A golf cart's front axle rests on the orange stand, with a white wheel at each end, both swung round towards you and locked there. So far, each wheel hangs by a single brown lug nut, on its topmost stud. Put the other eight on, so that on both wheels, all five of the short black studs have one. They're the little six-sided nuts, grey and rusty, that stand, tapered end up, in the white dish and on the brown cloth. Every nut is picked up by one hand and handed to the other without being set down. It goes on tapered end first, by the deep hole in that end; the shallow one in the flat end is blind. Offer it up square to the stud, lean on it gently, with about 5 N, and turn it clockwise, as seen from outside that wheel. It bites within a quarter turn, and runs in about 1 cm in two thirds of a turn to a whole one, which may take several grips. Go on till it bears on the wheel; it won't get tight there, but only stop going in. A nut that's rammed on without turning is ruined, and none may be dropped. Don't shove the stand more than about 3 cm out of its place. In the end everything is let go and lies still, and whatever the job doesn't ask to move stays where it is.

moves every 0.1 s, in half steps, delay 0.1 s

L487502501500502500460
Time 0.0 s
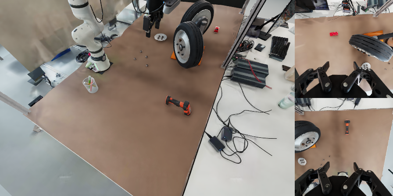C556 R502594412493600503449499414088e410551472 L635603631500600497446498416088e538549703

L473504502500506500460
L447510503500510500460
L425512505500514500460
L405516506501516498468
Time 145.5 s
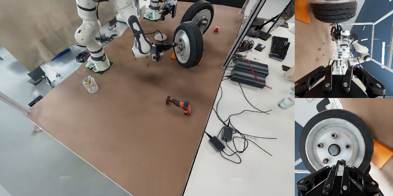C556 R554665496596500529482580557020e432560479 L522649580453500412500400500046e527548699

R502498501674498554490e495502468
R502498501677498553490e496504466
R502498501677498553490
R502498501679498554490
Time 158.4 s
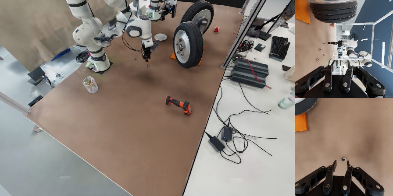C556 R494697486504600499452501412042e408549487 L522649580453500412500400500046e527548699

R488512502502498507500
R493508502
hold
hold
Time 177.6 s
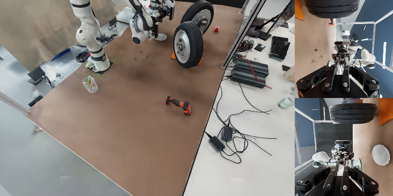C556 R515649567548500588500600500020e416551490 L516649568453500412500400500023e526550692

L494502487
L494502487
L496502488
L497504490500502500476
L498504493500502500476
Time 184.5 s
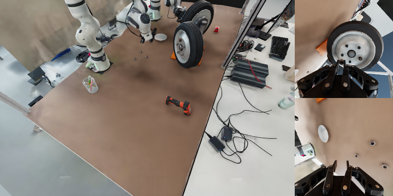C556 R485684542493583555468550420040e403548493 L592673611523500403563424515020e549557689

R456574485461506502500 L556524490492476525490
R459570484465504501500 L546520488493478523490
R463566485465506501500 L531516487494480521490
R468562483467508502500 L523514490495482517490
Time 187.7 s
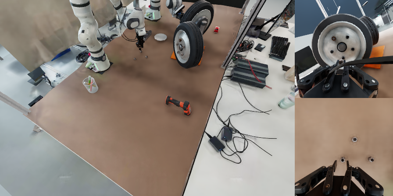C556 R478705538500600500453500412040e413551497 L604676608543498410420547462020e563561698

L497506501
hold
hold
hold
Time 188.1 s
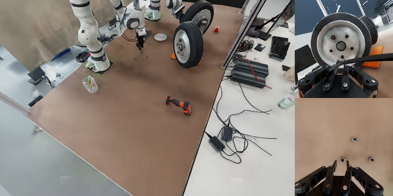C556 R478705538500600500452500412040e413551497 L603678608542500409419546462020e563561698

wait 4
R496512500498510499500 L508500486
R494522500497518501500 L512500475
R494526500497522501500 L514500471
R494532498498524499500 L514502469
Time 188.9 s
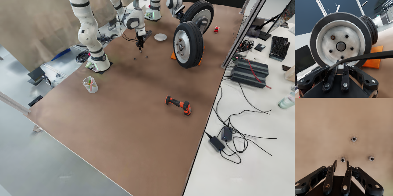C556 R478705539500600500449500414040e413551497 L604677606542500409419546463020e563561698

R496534499500524500500 L515506472
R497534501501522498500 L515508474e522514500
R500532504501518498500 L513508477e523514503
R500532504501512498500 L513508479
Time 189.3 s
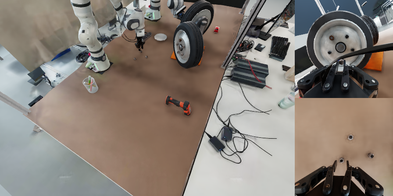C556 R477707538499600499440499420040e415552497 L606677603540500408419546464020e564562698

R502532505501508498500 L515508484500494500490
R504528506501506496500 L513510488501494498490
R506528507 L510510491501494498490
R505526509 L509510493501494498490
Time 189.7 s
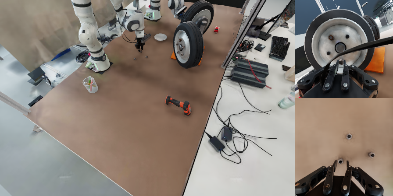C556 R476709537499600499437498423040e417553497 L607676600540499408418545464020e566563698

R505524509 L509508495503494499490
R503520508 L508508497503494497490e512508507
R505518509 L507506498503494497490e512508507
R505516509 L506506500501494496490
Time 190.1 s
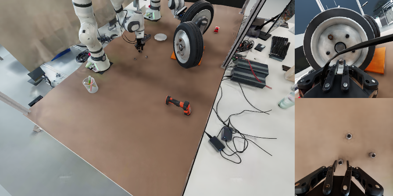C556 R476710537499600499436498423040e419553497 L607677599540500408418544464020e567564699

R505514509 L506508502501494496490
R503514508 L504510501501496496490
R502510505 L504508500
R503506503 L504504500
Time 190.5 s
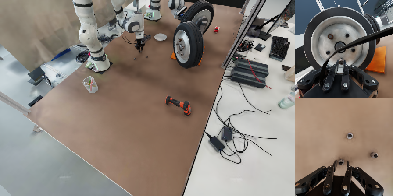C556 R477712538500600499436499423040e420554498 L607677599541500409419545463020e568564700

R504500501
R504498501
R504496501 L500496500
L499494502
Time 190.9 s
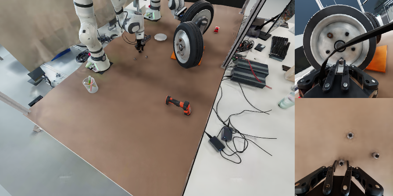C556 R477713538500600500436500423040e421554498 L608678599542500409419546463020e569565699

L499494502
L499494502
L499496502
L497498501
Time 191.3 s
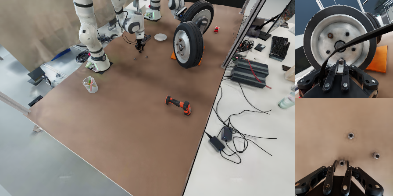C556 R477712539500600500436500423040e421554498 L608678599542500409420546462020e569565699

hold
hold
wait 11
R500498500500498500460
R500498500500498500460
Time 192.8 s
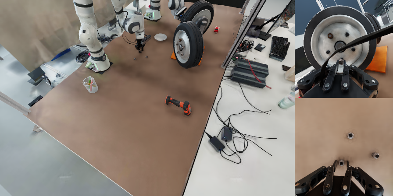C556 R477713538500600500436500423037e421554498 L608678599542499409420546462020e569565699

R500498500500498500464
R500498500500498500474
R500498500500498500480
R500498500500500500480
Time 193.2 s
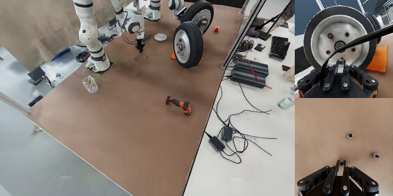C556 R477712538500600499436500423020e421554498 L608678599542499409420546462020e569565699

R500500500500500500480
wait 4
R500492500 L502500494
R500484500 L506502490
R499468502 L506502490
R499456502 L506502490
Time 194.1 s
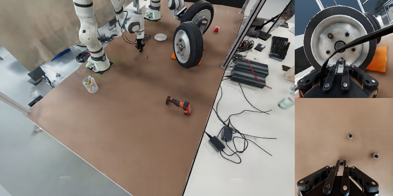C556 R477712538500600499436499423020e420554498 L608678599542499409420546462020e569565699

R500454500 L506502490
R500456496 L504502489
R498464493 L504502491e509506510
R497472490 L503504493e510506513
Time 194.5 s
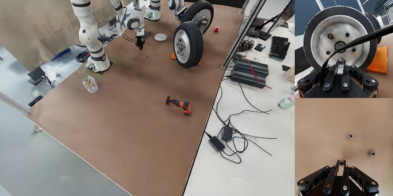C556 R477705540500600499437499423020e414551498 L608677599542499409420546462020e569565699

R496478490 L503506497
R496480490 L503506497
R496480490 L503506497
R496482490 L503504499
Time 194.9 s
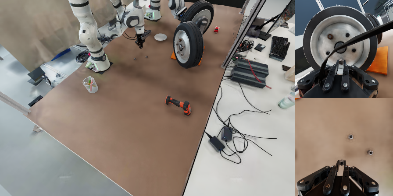C556 R477702540500600499437499423020e410550498 L608677598542499409420546462020e569565700

R496488488
R496492488
R496498490
R496500490
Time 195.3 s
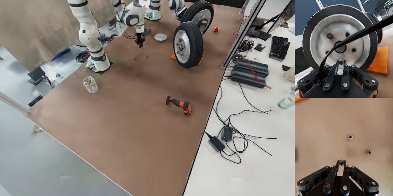C556 R477700540500600499437499423020e408550497 L608677598542499409420546462020e570566701

R497502490
R497502490
R498500493
R500500496
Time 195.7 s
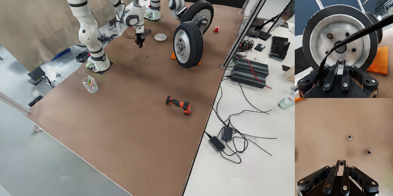C556 R477700539500600499436499423020e408549497 L608677598542499409420546462020e570566701

hold
hold
hold
hold
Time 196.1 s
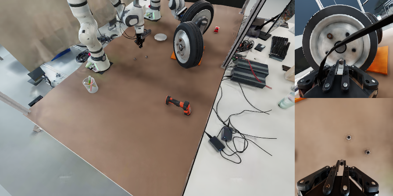C556 R477700538500600499436499423020e407549497 L608677598542499409420546462020e570566701

L501502503506500490490
L503500499511498478490
L503500497531498439490
L503500497548498401490
L504500495561498374490
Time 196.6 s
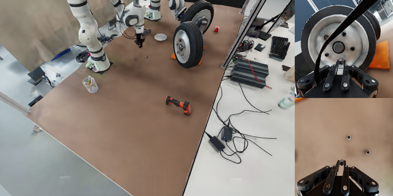C556 R477700538500600499436499423020e407549497 L608677598542499409429563467020e570565700

L504500495566498360490
L503500497568498355490e479492470
L503500497569496353490e481494473
L501502498568496350490
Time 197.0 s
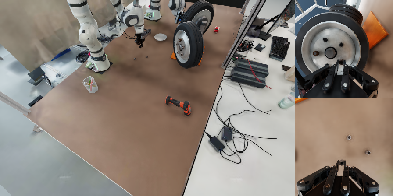C556 R477700538500600499436500423020e407549497 L609677597541500409487599494020e567564697

L501502498569496349490
L501502498569496347490
L503502499572494346490
L503502499573494344490
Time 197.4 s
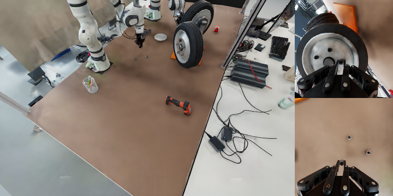C556 R477700538500600499436500423020e407549497 L609677597541500409557578525020e565564694

L502502501573494344490
L501502503573494342490
L500504504573494342490e482496480
L500504506574494340490e486498481
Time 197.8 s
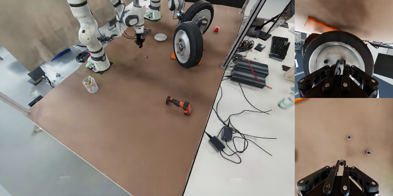C556 R477700538500600499436500423020e407549497 L609677596541500409591508541020e562563691

L500504506575496338490
L500504504576496336490
L501502503576496334490
L503502503577496333490
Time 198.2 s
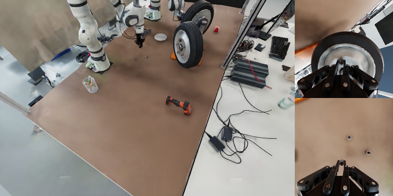C556 R477700538500600499436500423020e407549497 L609677596541500409569434531020e561563689

L503502503577494333490
L504502501578494331490
L504502501579494329490
L504502501558496370490e492500488
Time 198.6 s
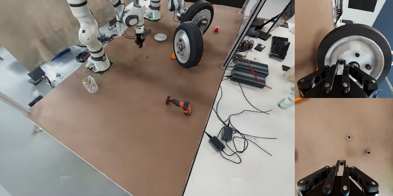C556 R477700538500600499436500423020e407549497 L609677596541500409504400501020e558562686

L504500501538496414490e496502494
L504500501521496452490
L504502500509496478490
L500500500500500500490
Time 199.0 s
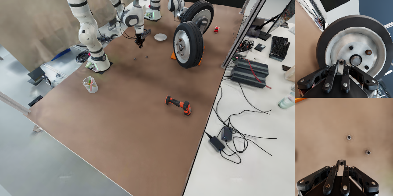C556 R477700538500600499436500423020e407549497 L609677596541500409462409483020e557562685

L500500500500500500490
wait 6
L500500500501500498490e500500500
L500500500504500489490e500500500
L500500500510500476490e500500500
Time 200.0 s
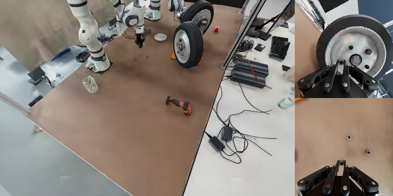C556 R477700538500600499436500423020e407549497 L609678596541500409460410482020e557562685

L501500498517500462490e501500498
L501500498522498451490e501502498
L503500497525498441490e501502498
L503500497528498434490e501502496
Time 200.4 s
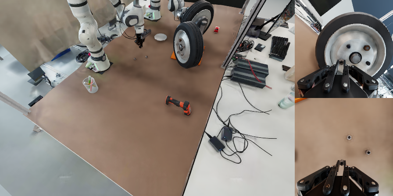C556 R477700538500600499436500423020e407549497 L609678596541501409446420475020e557562685

L503500497530496430490e501502496
L504500495530496430490e501504496
L504500495528496434490e502504494
L504500495525496441490e502504494
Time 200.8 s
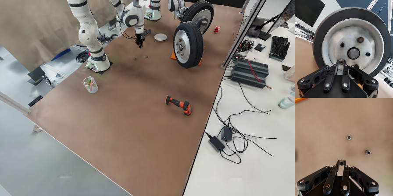C556 R477700538500600499436500423020e407549497 L609678596541501409423446466020e558562685

L504502495521496452490e502504494
L506502496514494465490e502504494
L504502495509496478490e502504494
L504502495503496486490
